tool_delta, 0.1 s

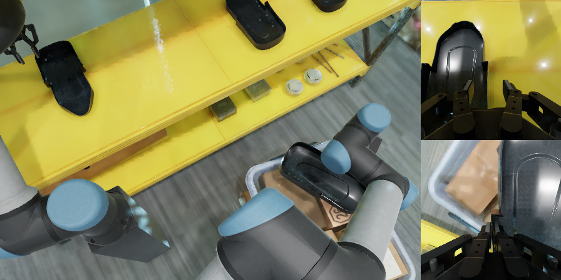R 394 1005 355, -4 100 -1, -53 -3 -85, 4. L -609 894 674, 32 77 -56, -87 1 -49, 43. Camera 1004, 0 92 38, 100 0 0

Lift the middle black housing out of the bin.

R478459442503501540496 L500500500500500500501
